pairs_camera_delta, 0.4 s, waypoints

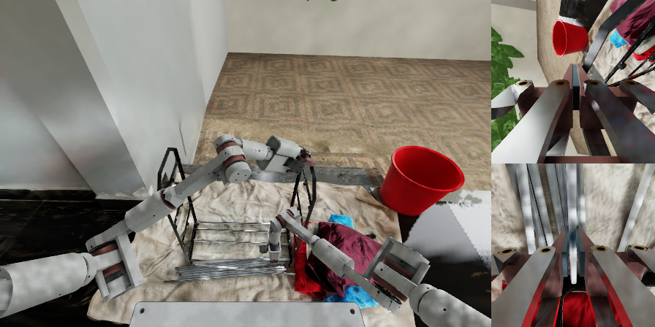R 116 414 1015, 5 66 75, -2 -75 66, 8. L 193 -4 689, 74 11 66, -48 77 41, 0. Base. Camera 1045, 0 -71 -71

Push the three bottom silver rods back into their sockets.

R: position x=+0 y=+0 z=-2 rotation rx=+0.0 ry=-0.1 rz=-0.5 grip=-5 | L: position x=+0 y=+3 z=+2 rotation rx=-0.6 ry=-1.0 rz=+1.3 | base forward=+0 left=+0 turn_left=+0.1
